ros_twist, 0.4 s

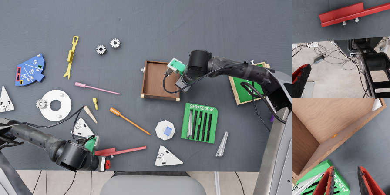R 434 -152 122, -4 1 -100, 76 -65 -4, 26. L 134 196 157, -25 -6 -97, -8 -99 9, 98. Camera 279 0 995, 11 1 -99, -2 -100 -1

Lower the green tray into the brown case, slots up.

right_twist: {linear: {x: -0.020, y: -0.019, z: 0.007}, angular: {x: 0.04, y: 0.01, z: 0.71}}
right_gripper: {position: 0.027}
left_twist: {linear: {x: 0.000, y: 0.000, z: 0.000}, angular: {x: 0.00, y: 0.00, z: 0.00}}
left_gripper: {position: 0.098}
